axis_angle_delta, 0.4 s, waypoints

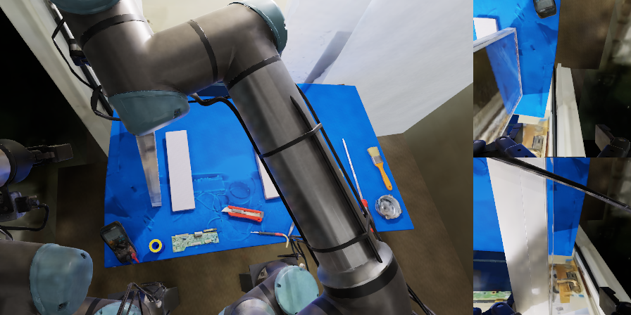R 487 95 520, 42 10 -90, 0 99 11, 88. L 369 290 419, 49 1 -87, -2 100 0, 87. Camera 82 -8 983, 36 -15 -92, -19 -98 9

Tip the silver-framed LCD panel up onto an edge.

right position: 0.1 0.6 -0.1; rotation: -0.93 -0.35 -0.09 0.4; gripper: 4.8
